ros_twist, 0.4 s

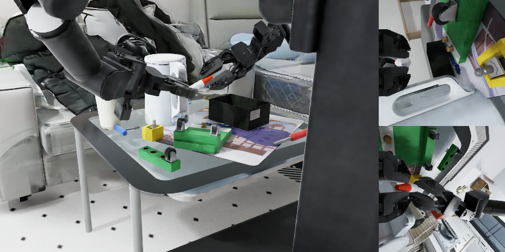R 329 -24 167, 11 89 -44, 72 23 66, 18. L 337 32 145, 4 -95 -31, 97 -3 23, 15. Camera -527 573 387, 80 -50 -33, -53 -85 0

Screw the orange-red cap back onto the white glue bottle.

right_twist: {linear: {x: 0.000, y: 0.002, z: 0.000}, angular: {x: 0.10, y: 0.78, z: -0.39}}
right_gripper: {position: 0.000}
left_twist: {linear: {x: 0.000, y: 0.002, z: -0.001}, angular: {x: 0.00, y: 0.00, z: 0.00}}
left_gripper: {position: 0.000}
